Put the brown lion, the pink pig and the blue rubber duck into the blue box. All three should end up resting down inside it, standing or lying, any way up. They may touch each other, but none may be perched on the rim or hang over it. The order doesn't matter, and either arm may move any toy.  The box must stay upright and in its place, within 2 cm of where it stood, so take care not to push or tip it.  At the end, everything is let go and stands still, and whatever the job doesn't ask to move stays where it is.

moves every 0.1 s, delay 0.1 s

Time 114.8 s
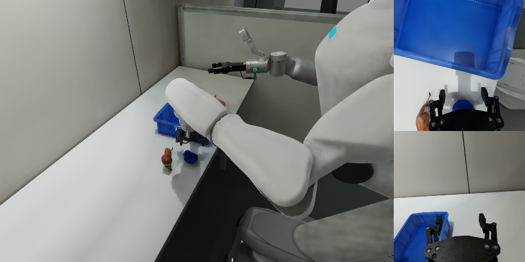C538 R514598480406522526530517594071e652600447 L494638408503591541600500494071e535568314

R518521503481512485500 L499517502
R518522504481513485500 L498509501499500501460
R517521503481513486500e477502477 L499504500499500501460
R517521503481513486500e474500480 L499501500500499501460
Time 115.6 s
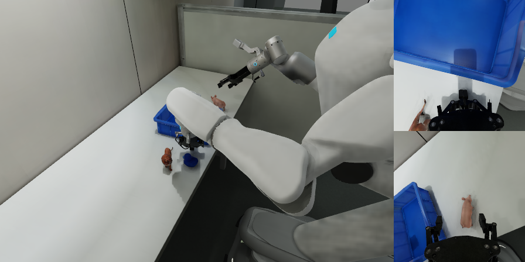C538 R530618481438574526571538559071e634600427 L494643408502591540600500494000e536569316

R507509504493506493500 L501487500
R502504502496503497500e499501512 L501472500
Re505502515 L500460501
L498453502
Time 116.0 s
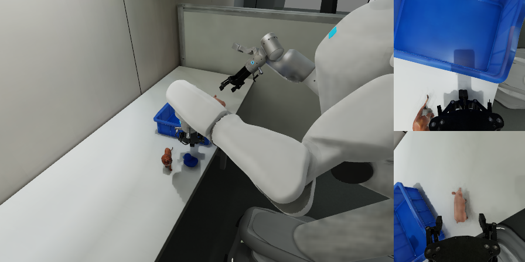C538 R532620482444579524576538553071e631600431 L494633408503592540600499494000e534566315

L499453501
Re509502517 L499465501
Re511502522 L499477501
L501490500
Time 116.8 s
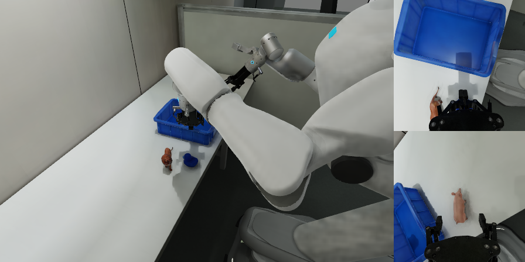C538 R531620482444579524576538553071e633601436 L493618408502591540600500494000e531560313

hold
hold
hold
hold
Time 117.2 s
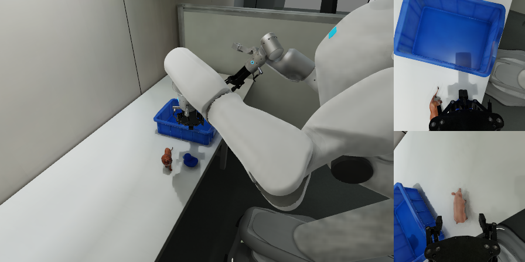C538 R531620482444579524576538553071e634601439 L494618408503591540600500494000e532561312

hold
R497507499500497500500 L501500497500495500540
R494513499500494500500 L501501494500491500540
R489526498500491500500e514499533 L500502489500483501540
R484536498500491500500e514497540 L501503484500476501540
R487536500501494499500 L504503481501473501530
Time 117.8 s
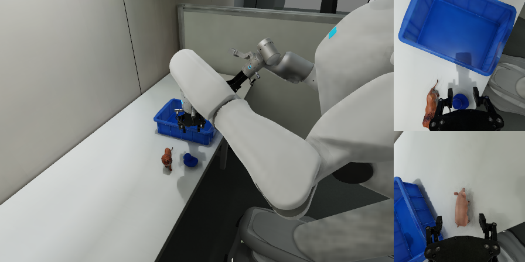C538 R527630481441579518570539560071e637600445 L495618406496591542599498514053e534562309

R488529498 L499504472498468502517e502477470
R490519498500500499483 L501506464497461501505e509491472
R493513498500500499483 L504508457495456499500e514500474
R495505499500500501460e500498507 L506510453495453498500e514502476
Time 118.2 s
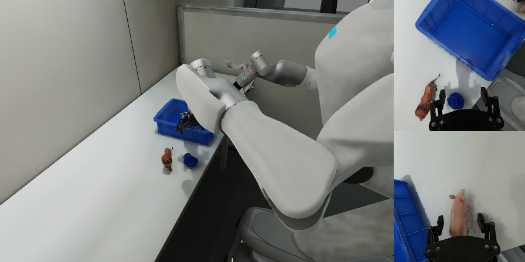C538 R523639481442580517569537562057e637600451 L493617404483589543592499539070e535559303

R498501499500500501460e502498508 L509512448494451497500e513501478
R499499500500499500460 L510512449492456496500e510499481
R499499499500499500470 L512513452491464495500e507497486
R499499501501500500471 L511511464492477496500e504498491
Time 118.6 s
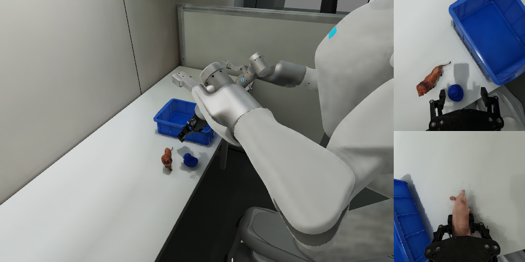C538 R523640480442579517569538562030e637599453 L494619393469590531567498574070e538559298

R499499501500500500471 L506506484496492499500
R500492499 L501501496
R500485500 L500501497
R497467499 L499501498
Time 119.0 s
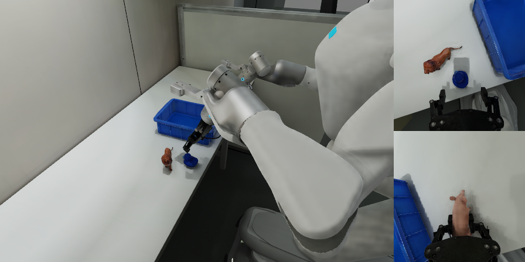C538 R523637480442580517569537562029e636599452 L496620390468591526561499579070e538559297

R495454497 L499501498
R487449490 Le497492499
R481453483e473495501 Le496491499
R482468483e480494507
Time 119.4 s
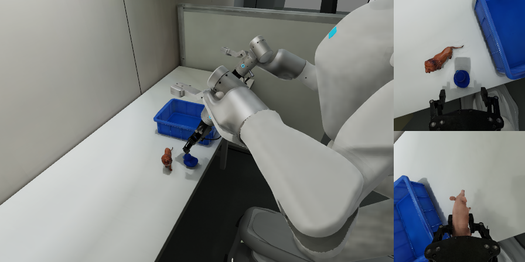C538 R519620476442580516570538561029e629599450 L496621389467591524561501579070e538558296

R486481488 L501499501
R494493493 L502500501
R497497496
hold
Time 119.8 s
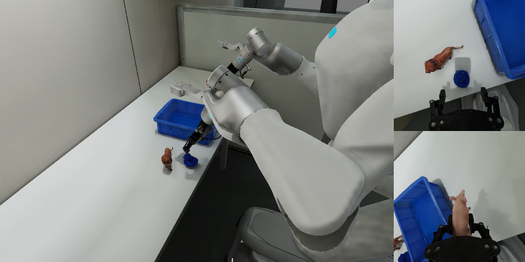C538 R516615473442579517569538562029e624597451 L496621389468591525561500579070e538557296

hold
hold
hold
hold
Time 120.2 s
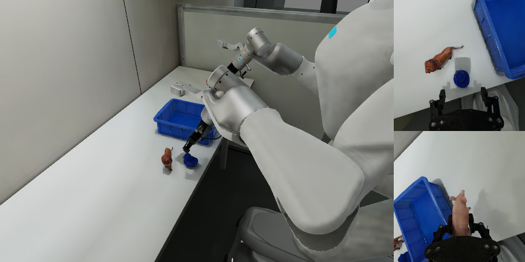C538 R516615473442579517569538562029e624597451 L496621389468591525561500579070e538557296

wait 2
R498500495500496500490 L499508501500501500500
R495500489500492500490 L498516502
R491500480501484500490 L497533502499502499500
R489500472501477500490e500490534 L495545503500503499500
R487499469500474500490e498485543 L497543502
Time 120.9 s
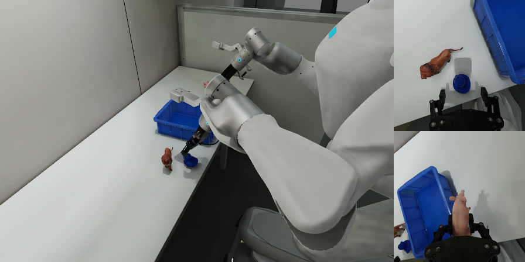C538 R512615463439579502553539575029e623595456 L494631391468591527564500577070e538560298

R487499470502473500490 L498535501
R486499467501472500490 L498523502
R486500466500472500490e482478529 L499517500
R486503468500473500490e480473532 L499509500499500500460
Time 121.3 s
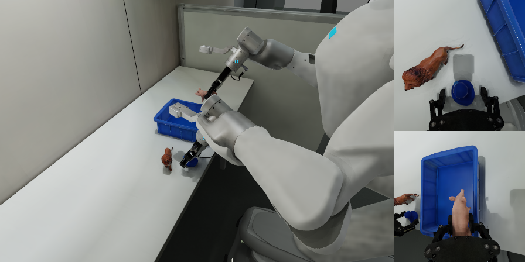C538 R507614449443579477518539590029e618588468 L492641392469591527564500577070e539563301

R488507471502473500490 L500505500499500500460
R488520469501475499490 L500502500500500500460
R487530468501477499490e471464520 L500501499500500500460
R492540479501487499490e480475513 L500501499499499500462
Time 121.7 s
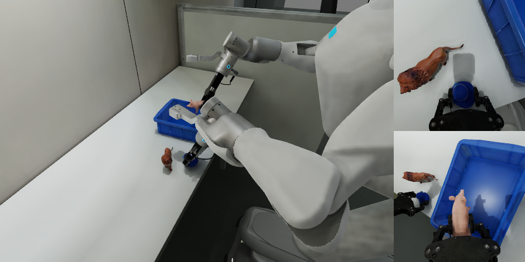C538 R501621434454578457483540590029e609579477 L493642392469591527564500577039e538564301

R496544493503497499490 L500501499499499500462
R501536497 L500493499500500500462
R502525496 L500486499
R501517500e498495503 L498468502
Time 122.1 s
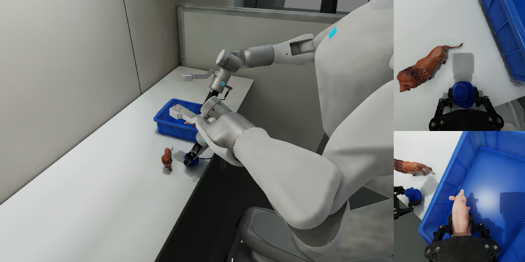C538 R499634432455579458481537591029e605574478 L493641392470592526564499577039e538563301

R502513500e497494504 L497453505
R501506502 L494449516
R501502501 L494453525
L496467525
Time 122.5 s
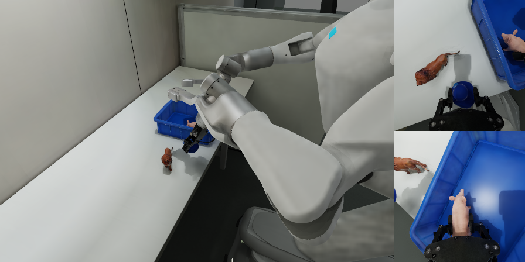C538 R500638432456579458481537591029e605573479 L493623397470592526564499577039e535560303

L496480520
L497492509
Re498495503 L498497502e496493503
Re498496503 L498499498e497493500
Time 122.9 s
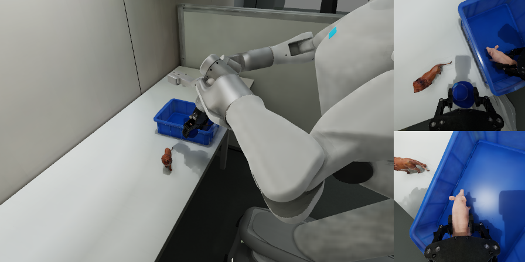C538 R500638431456579457481538590029e605573479 L492619402469591526564500577039e533559308

hold
hold
hold
hold
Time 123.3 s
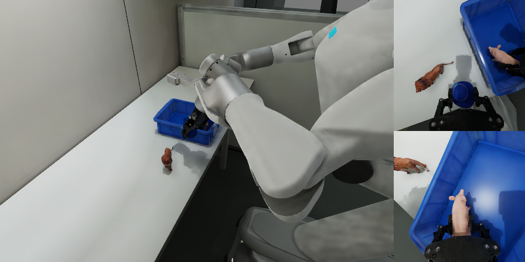C538 R500638432456579458481537591029e604572480 L492618401469591526564500577039e532557307

hold
hold
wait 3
R500500500500500500519
R500500500500500500519
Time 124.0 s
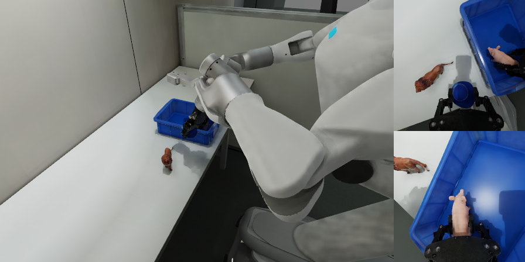C538 R500638432456579458481537591030e604572480 L492618402469591526564500577039e532557307

R500499500500500500516
Le496492500
R499491503 L501500508500504500490e494490505
R499482506e498489509 L501500516499509500490
